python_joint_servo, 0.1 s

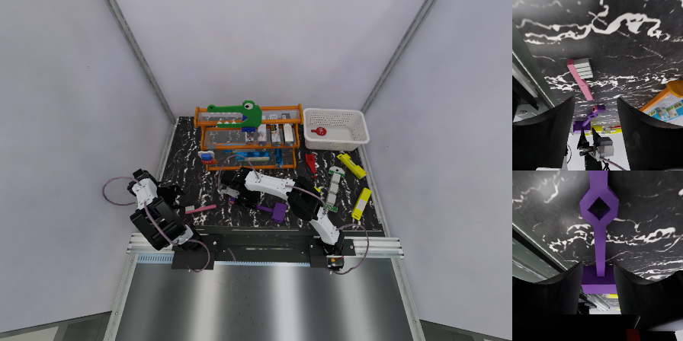R joints 64 128 106 -72 1 -11, 176 34 60, -2 -7 -100, 96 -27 -1, 44. L joints 41 78 48 -60 10 -53, 177 386 80, 12 -13 -98, 99 10 11, 60. Camera -152 17 975, 49 2 -87, 3 -100 -1
right.servo_j([1.110, 2.240, 1.855, -1.255, 0.011, -0.188])
right.gripper.move(0.044)
left.servo_j([0.723, 1.366, 0.840, -1.051, 0.175, -0.933])
left.gripper.move(0.060)

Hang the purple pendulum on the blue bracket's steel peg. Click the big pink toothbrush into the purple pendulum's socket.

right.servo_j([1.108, 2.219, 1.853, -1.252, 0.013, -0.185])
right.gripper.move(0.043)
left.servo_j([0.764, 1.404, 0.825, -1.088, 0.195, -0.963])
left.gripper.move(0.061)
